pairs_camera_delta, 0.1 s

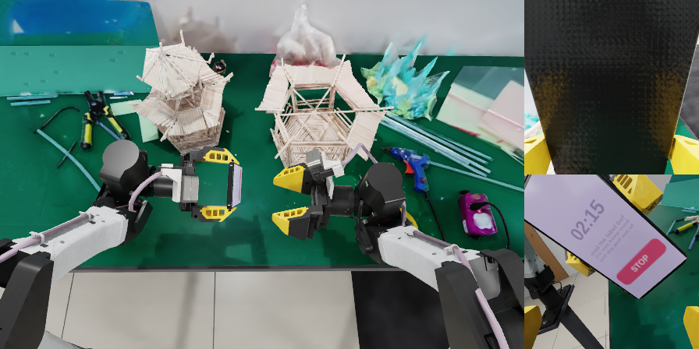R 33 44 672, -100 -4 2, 4 -62 78, 94. L -56 19 652, 100 5 -2, -5 100 -2, 76. Camera 813, 0 -43 -90

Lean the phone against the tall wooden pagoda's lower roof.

R: position x=+5 y=-4 z=+9 rotation rx=+22.7 ry=+1.2 rz=+0.0 | L: position x=+0 y=-1 z=+0 rotation rx=-22.9 ry=-1.0 rz=+0.5 grip=-41
